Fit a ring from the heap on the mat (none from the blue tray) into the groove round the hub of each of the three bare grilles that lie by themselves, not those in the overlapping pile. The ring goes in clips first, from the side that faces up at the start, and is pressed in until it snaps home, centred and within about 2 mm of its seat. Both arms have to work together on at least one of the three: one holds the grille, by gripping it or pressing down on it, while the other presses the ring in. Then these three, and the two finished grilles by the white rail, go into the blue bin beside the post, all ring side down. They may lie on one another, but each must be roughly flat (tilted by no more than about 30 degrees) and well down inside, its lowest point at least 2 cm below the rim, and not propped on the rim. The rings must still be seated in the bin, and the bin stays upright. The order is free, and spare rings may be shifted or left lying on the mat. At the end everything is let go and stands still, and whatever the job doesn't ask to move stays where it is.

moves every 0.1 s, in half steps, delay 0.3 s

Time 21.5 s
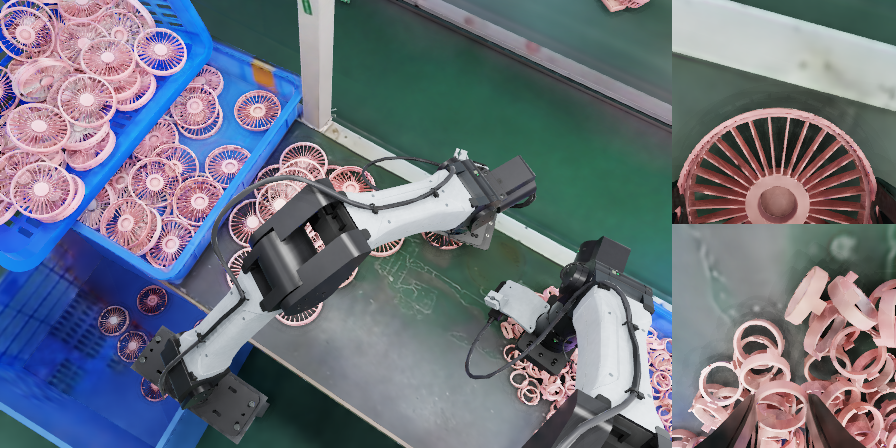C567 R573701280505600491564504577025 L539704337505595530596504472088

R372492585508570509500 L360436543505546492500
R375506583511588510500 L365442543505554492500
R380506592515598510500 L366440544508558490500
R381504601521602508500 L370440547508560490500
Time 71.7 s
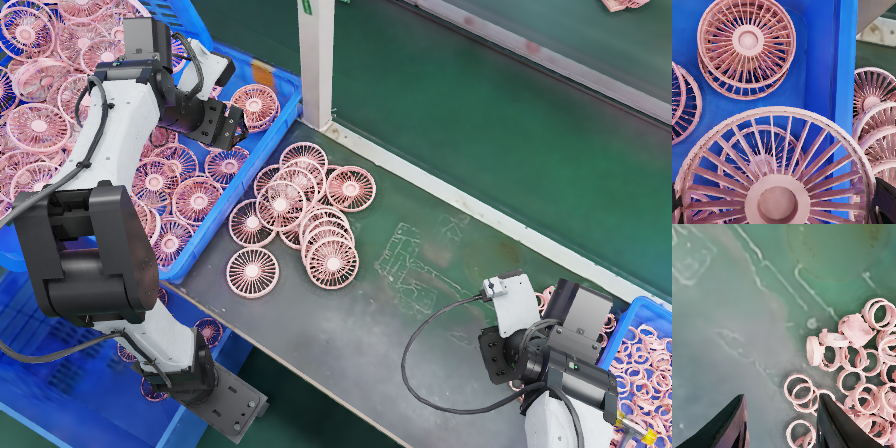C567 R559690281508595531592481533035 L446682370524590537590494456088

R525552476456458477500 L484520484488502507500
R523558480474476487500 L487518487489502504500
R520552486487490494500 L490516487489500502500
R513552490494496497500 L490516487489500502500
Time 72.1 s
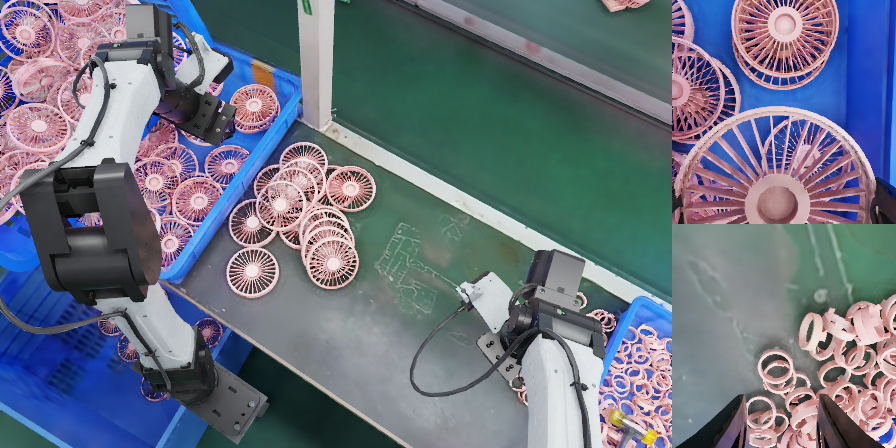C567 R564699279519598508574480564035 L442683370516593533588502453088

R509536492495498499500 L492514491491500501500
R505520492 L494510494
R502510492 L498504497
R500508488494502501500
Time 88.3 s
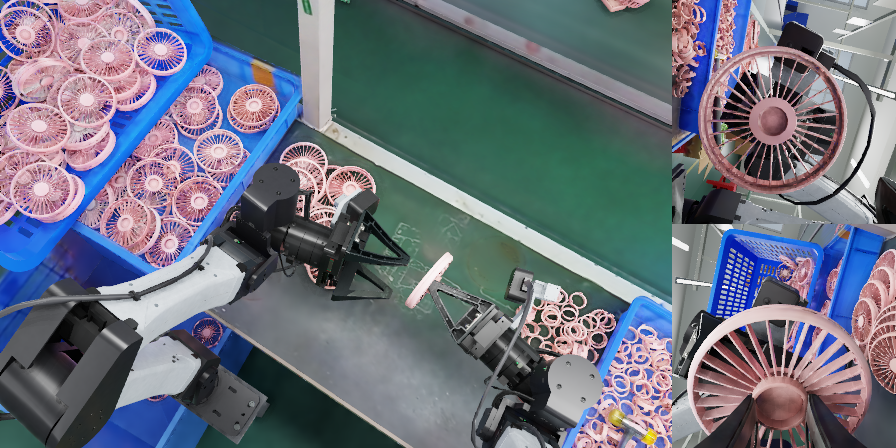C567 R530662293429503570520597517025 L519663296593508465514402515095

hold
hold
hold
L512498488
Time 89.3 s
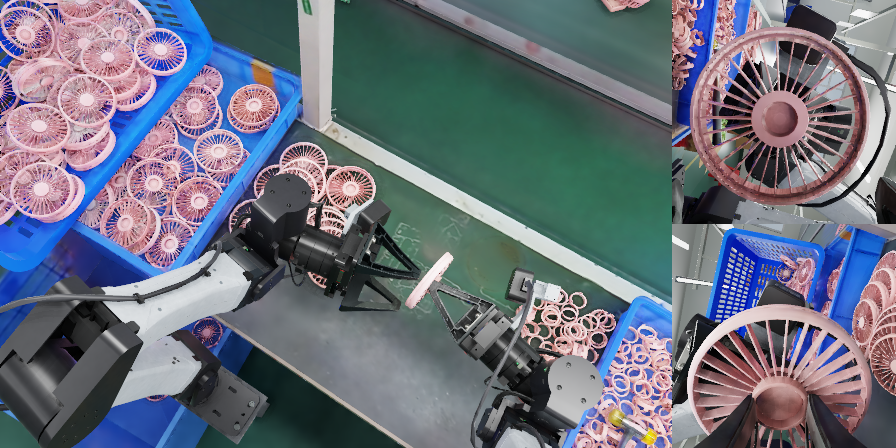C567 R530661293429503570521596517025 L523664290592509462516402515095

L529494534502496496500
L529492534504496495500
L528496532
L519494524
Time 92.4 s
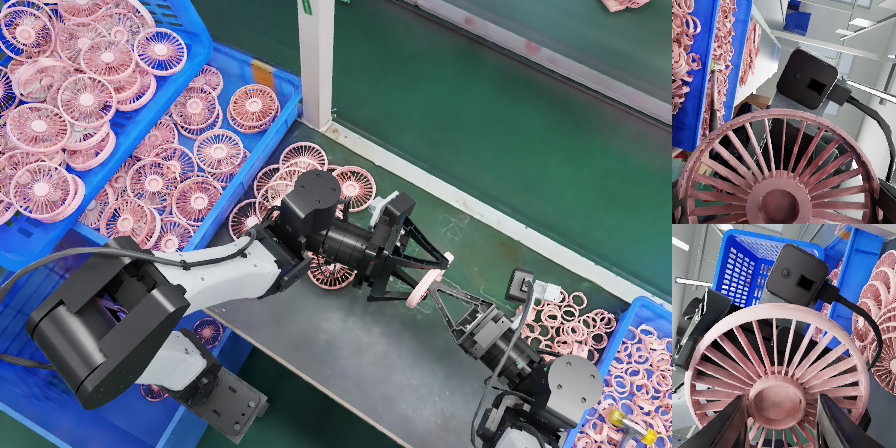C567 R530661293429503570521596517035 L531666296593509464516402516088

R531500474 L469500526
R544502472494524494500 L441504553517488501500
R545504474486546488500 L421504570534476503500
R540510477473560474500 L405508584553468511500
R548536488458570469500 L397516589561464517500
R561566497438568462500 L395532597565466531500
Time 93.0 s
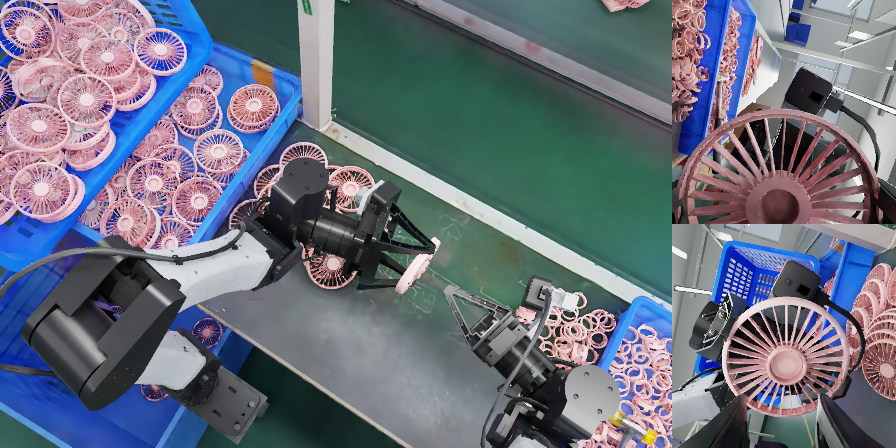C567 R536658289435504576526595517035 L524666305596512474516402513088

R563578497427564455500 L393548598564466541500
R559578490421552445500 L394554600564474553500
R555580479418544437500 L392556601562480561500
R555574472419534430500 L393560605558488570500
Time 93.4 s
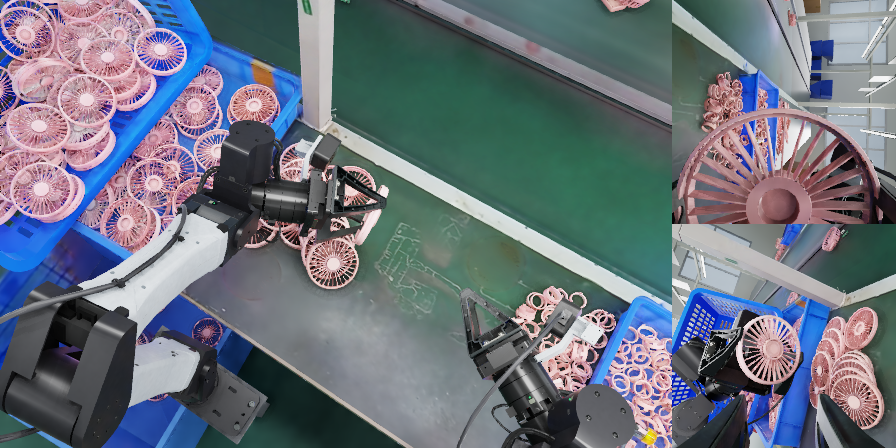C567 R541653289465523591548588496035 L507665325597525503526404486088

R555570467418526425500 L392566608552494576500
R558562464420518424500 L392566608544504583500
R556552462421512421500 L393566610539510586500
R555542463429508428500 L392564613531518588500
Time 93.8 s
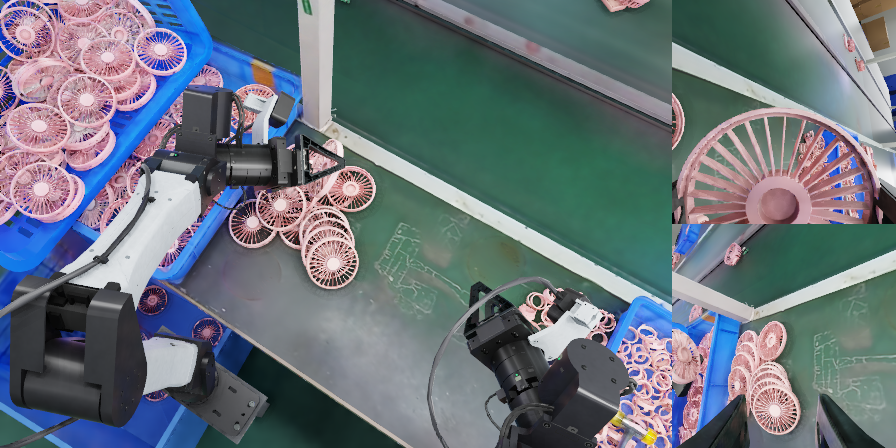C567 R545658290493558581569562462035 L490669345583548527555424465088

R550534463435504434500 L391564611522524589500
R544528465451504448500 L393566610512534588500
R536522470460502461500 L393568605503538587500
R527514475476504475500 L404566585492540577500
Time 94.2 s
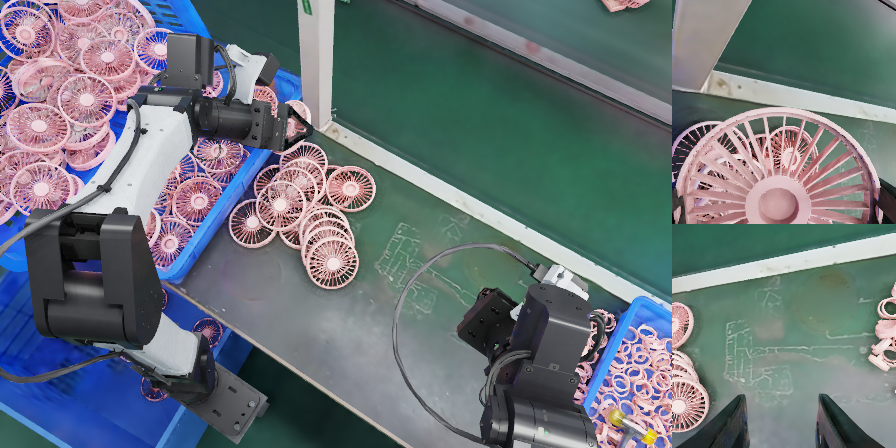C567 R550663289517579559583521448035 L474674368560571537578461451088

R520510483484504484500 L414562563484540567500
R514508489489502490500 L435552527481532551500
R509506495491502493500 L451542503480526537500
R507504496494502497500 L470534481481516523500
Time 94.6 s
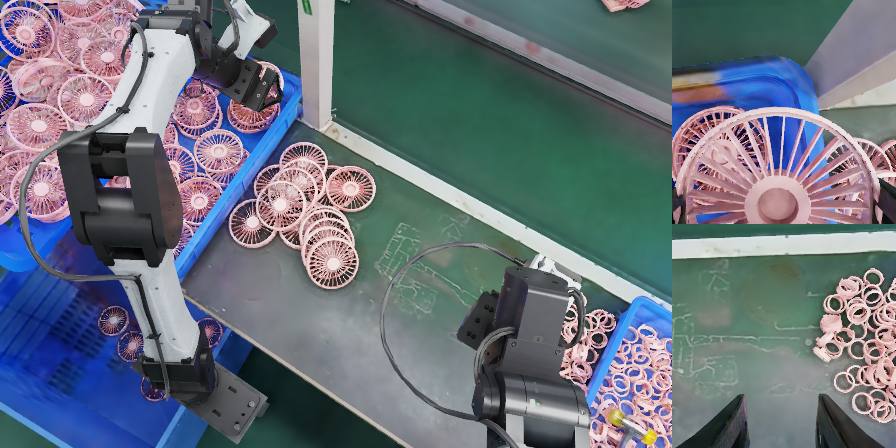C567 R553665286529583548584501446035 L461680390534587534577494437088

R505504497495502496500 L481526476484510512500
R505504497 L488524477487506505500
R503504498 L493522481489504502500
R502504499 L494520485491504501500
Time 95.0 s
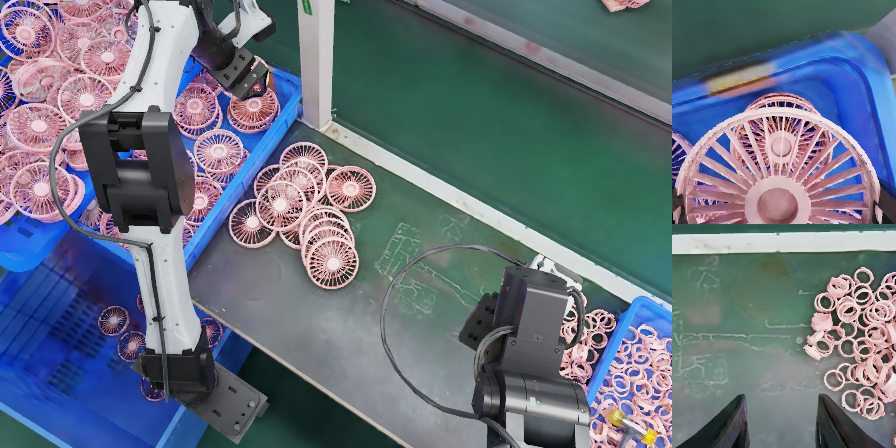C567 R554666285531583546584499446035 L456682393524593529571503430088

L495520487491502501500
L497520488491502501500
L499518491493500500500
L501512495
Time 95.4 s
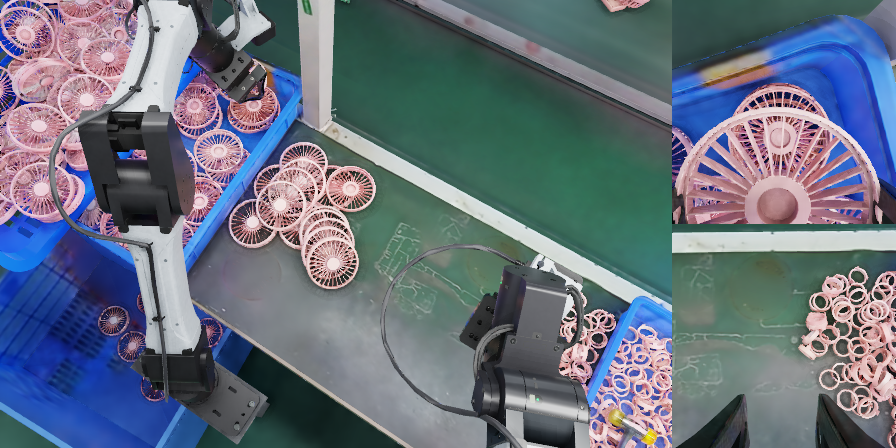C567 R554666285532584545584497446035 L455683392523593527570503429088

L501504497
hold
hold
hold
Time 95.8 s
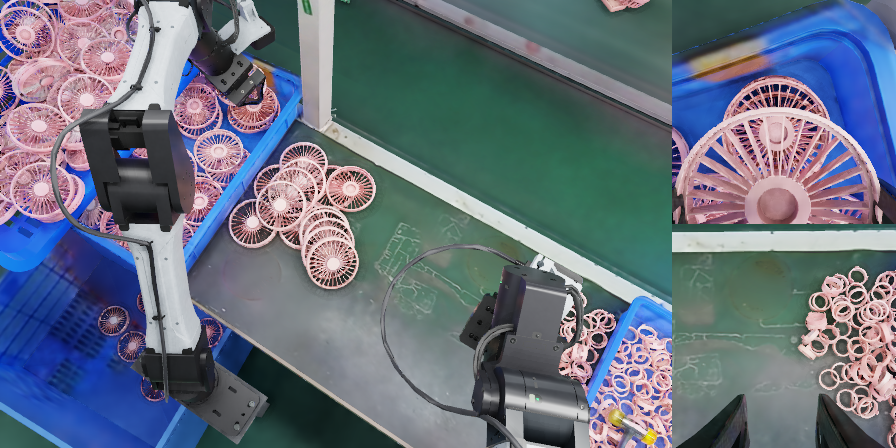C567 R554666285532584545584497446035 L455685391523594524570501429088

hold
L501518502
L502534503
L502562508
L503576517
L502572520
L502562520507500500500
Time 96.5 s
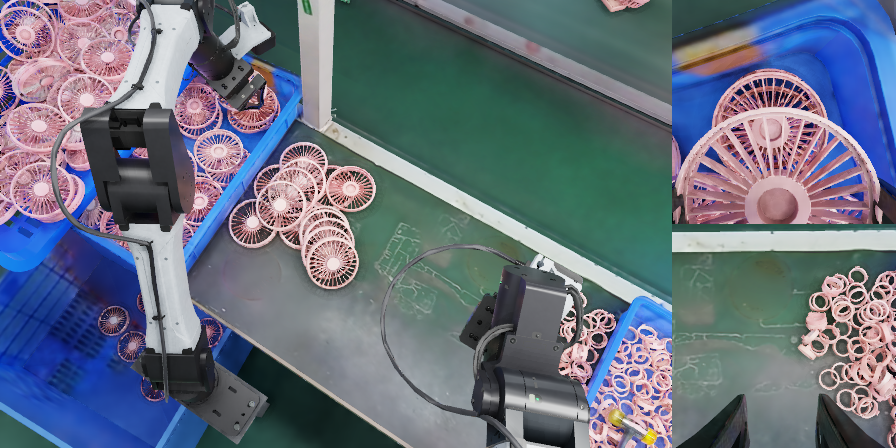C567 R554666285532584545584497446035 L455689390523595521570499429088

L504538519509500499500
L504522519509500499500
L503510517509500499500
L503506512506500499500
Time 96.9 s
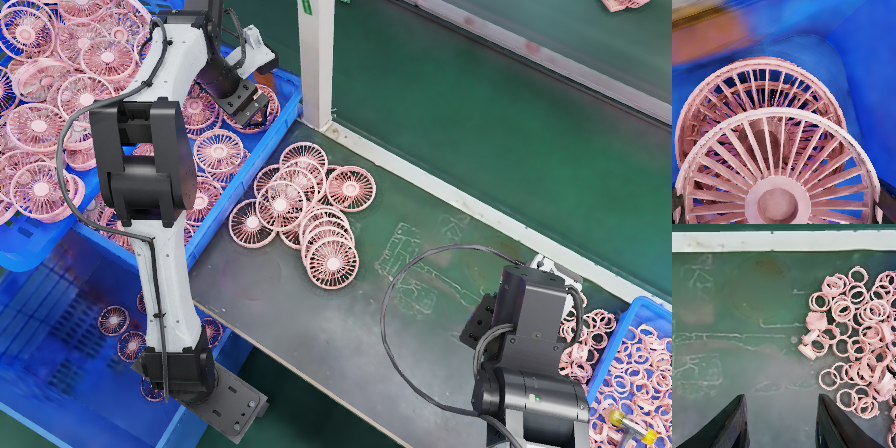C567 R554666285532584545584497446035 L455701390523595520570498429088

L502504508
L504502507
L503502505
L503502505
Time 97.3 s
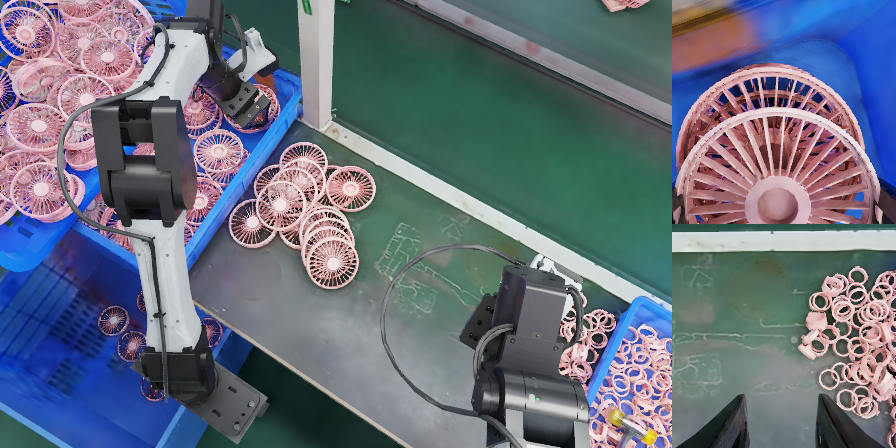C567 R554666285532584545584497446035 L455702391523595522570499429088

L502502503
L503502501
hold
hold
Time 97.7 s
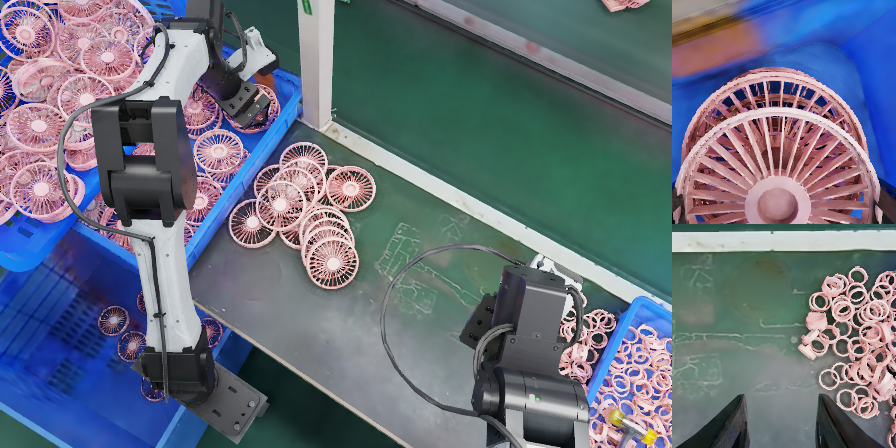C567 R554666285532584545584497446035 L455702392523594523570500429088

hold
hold
hold
L502500499500500500514
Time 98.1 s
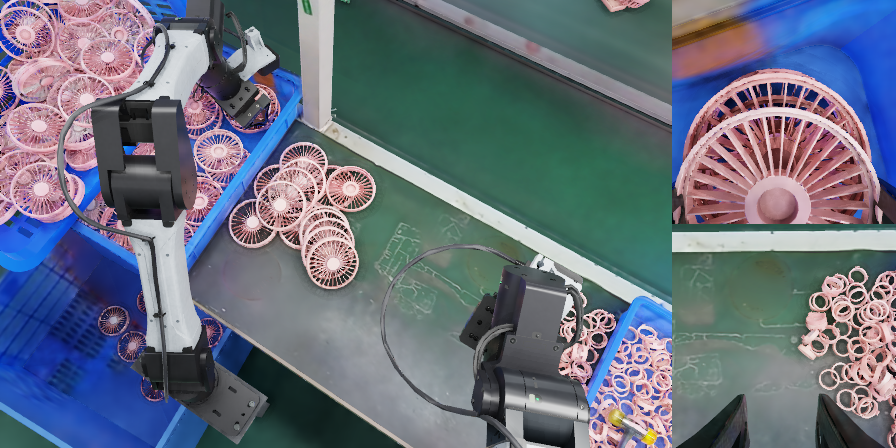C567 R554666285532584545584497446035 L455702392523594524570500429088

L502500499500500500507
hold
hold
hold
hold
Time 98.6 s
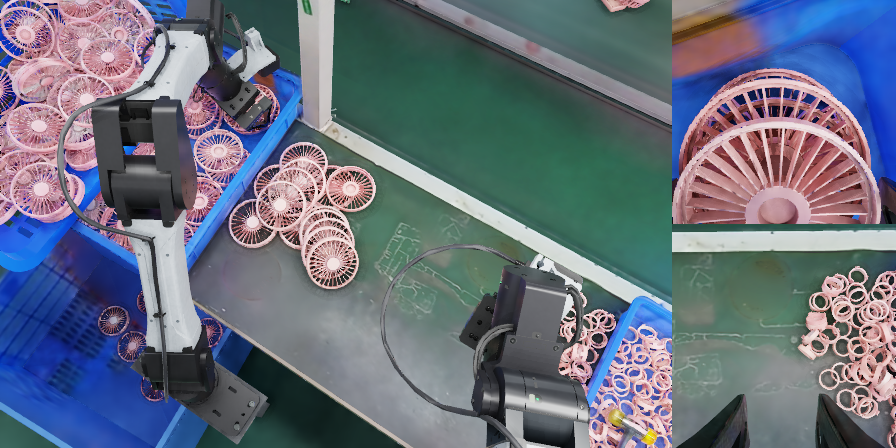C567 R554666285532584545584497446035 L455703392523594523570500429096

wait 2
L499480498
L498464497
L494430482
L492394475
L491384473
L490380478509500499500
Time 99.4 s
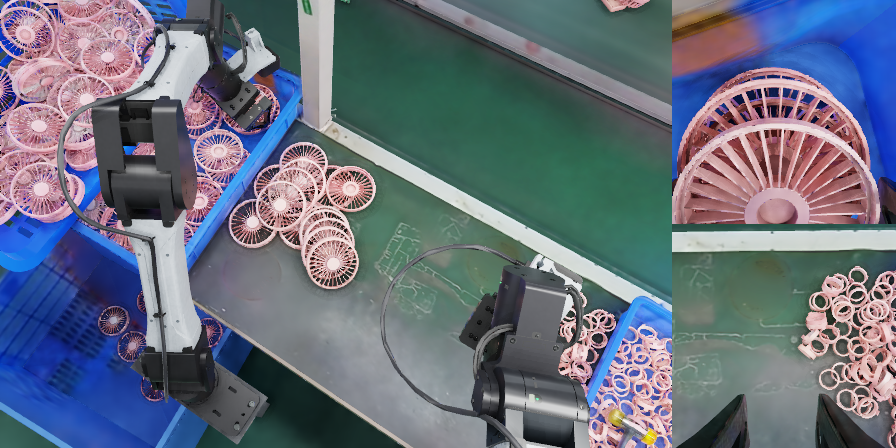C567 R554666285532584545584497446035 L455702391523595522570499429096

L492408486509500499500
L492438491505500501500
L496460493
L496464498
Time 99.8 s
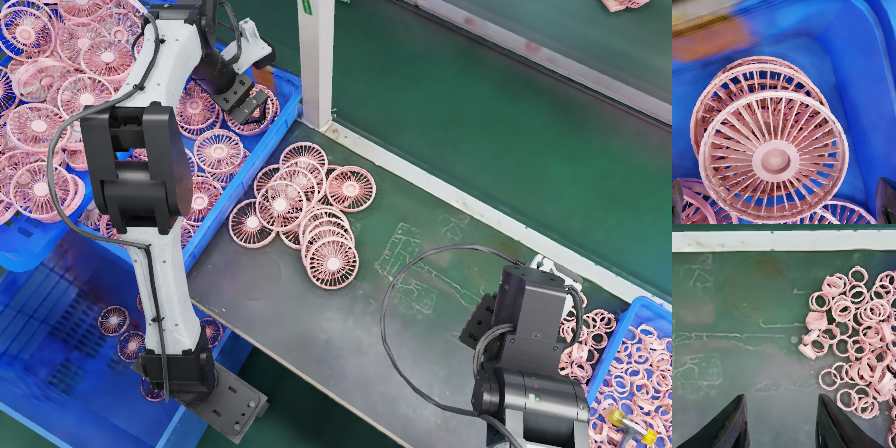C567 R554666285532584545584497446035 L454691388524595522571499429096

L497462502507502500500
L497462502508502502500
L496466505508502502500
L497472502507502500500
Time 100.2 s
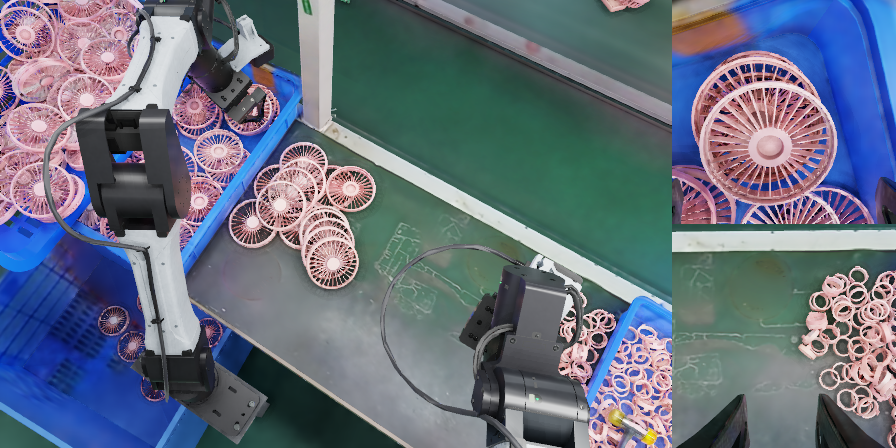C567 R554666285532584545584497446035 L454690387524595521571498429096

L497480502
L497492499
L497500499
L500504500
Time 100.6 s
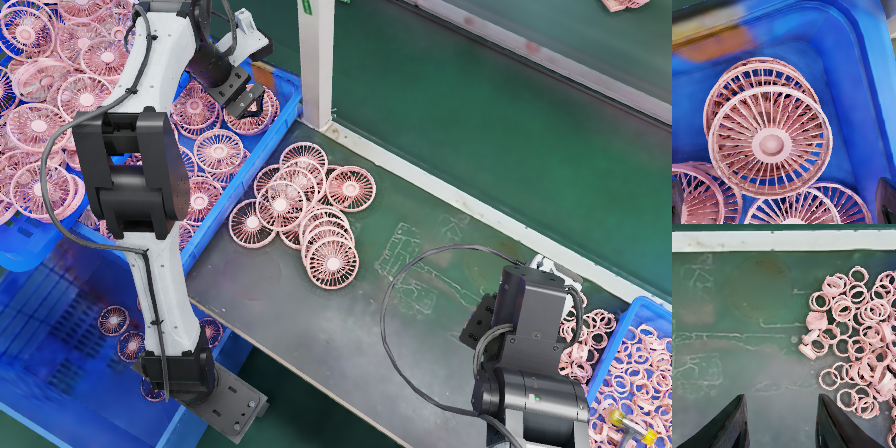C567 R554666285532584545584497446035 L454686387524594524570500429095

L500506500
L500506500
L500504500
L500504500
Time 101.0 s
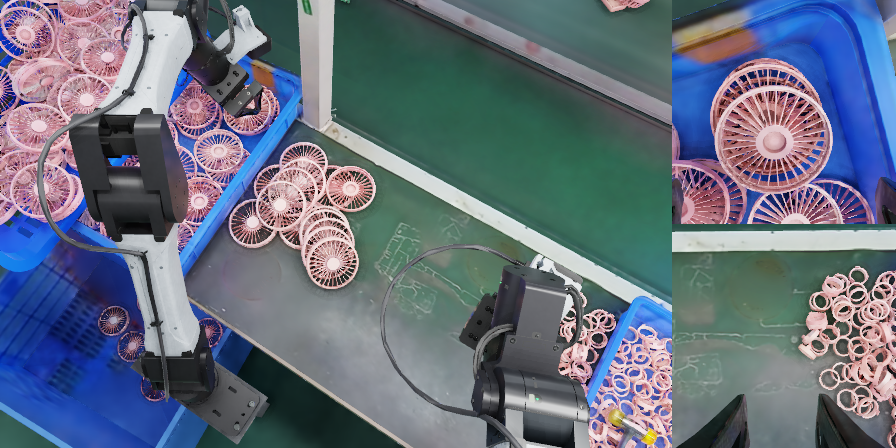C567 R554666285532584545584497446035 L454685387524594524570501429095

L500504500
L500504500
L500504500
L500504500
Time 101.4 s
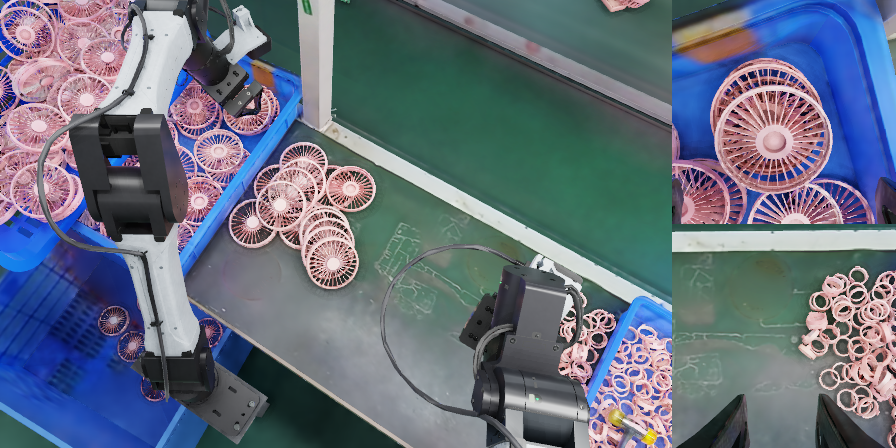C567 R554666285532584545584497446035 L454685387523594524570501429095

L500504500
L502504499
L502504499
L502504499
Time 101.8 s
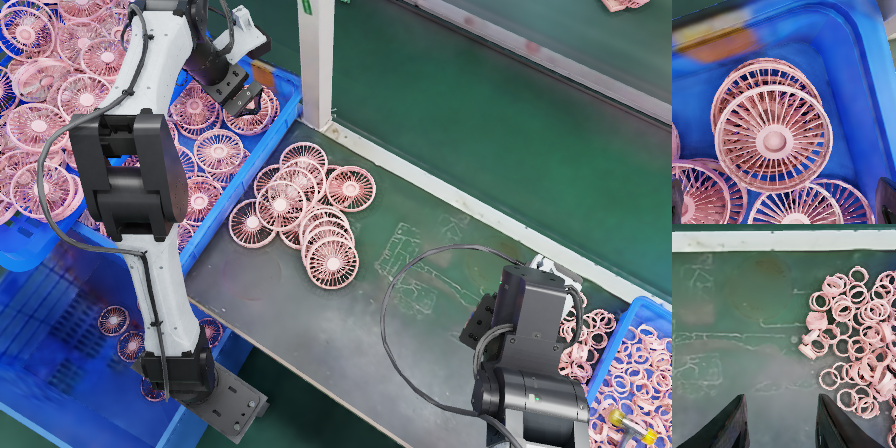C567 R554666285532584545584497446035 L454685387523594524570501429095

L502504499
L502504499
L502504499
L502504499
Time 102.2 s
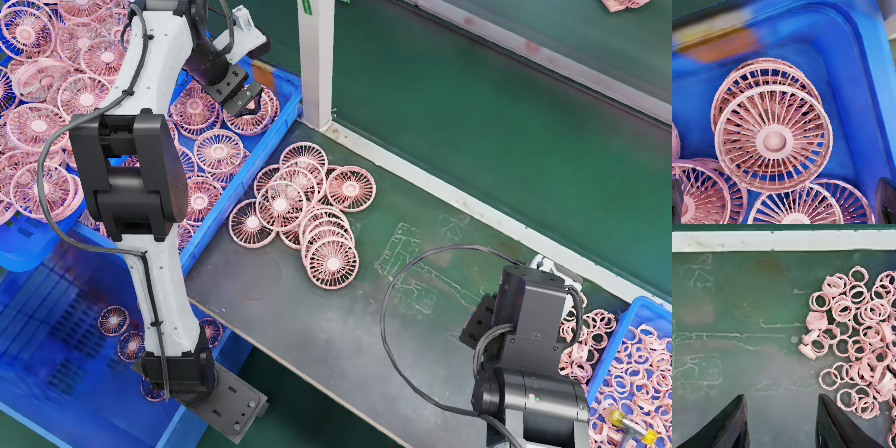C567 R554666285532584545584497446035 L454685387523594524570501429095

L502504499
L502504499
L502504499
L502504499
L502504499
L500504500
L500504500
done
